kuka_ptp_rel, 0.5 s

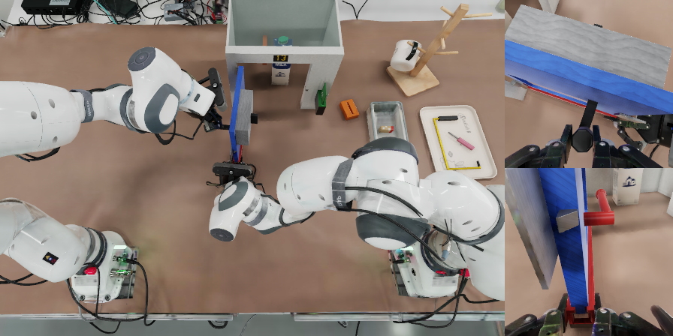R joints 74 51 4 -93 -79 116 141, 329 88 19, 86 -7 -51, -9 -100 -2, 27. L joints -31 -5 -13 -141 -28 153 55, 380 139 211, 9 -36 -93, -97 -24 0, 23. Camera -89 21 1043, 35 1 -94, 0 -100 -1

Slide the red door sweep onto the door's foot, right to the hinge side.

R: PTP_REL {A1 -0.66, A2 0.21, A3 -0.44, A4 0.37, A5 -0.38, A6 0.79, A7 -0.40}
R: GRIP(0.3)
L: GRIP(0.0)
